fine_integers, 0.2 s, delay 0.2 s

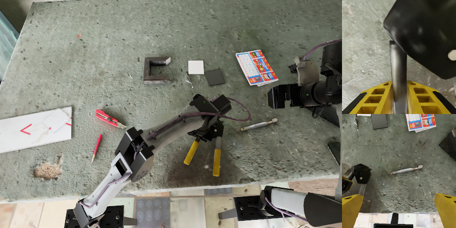R 275 -349 314, 47 2 -89, 2 -100 -1, 94. L 275 -103 69, 9 -5 -99, -50 -87 -1, 17. Camera -40 18 847, 48 -1 -88, -7 -100 -2
27538,-34860,31371,-30345,-185,-7490,9433,27469,-10319,6885,30120,-8023,1533,1700

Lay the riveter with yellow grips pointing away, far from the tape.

27529,-34855,31370,-30344,-183,-7485,9440,28014,-12146,5525,31379,-1006,2405,0
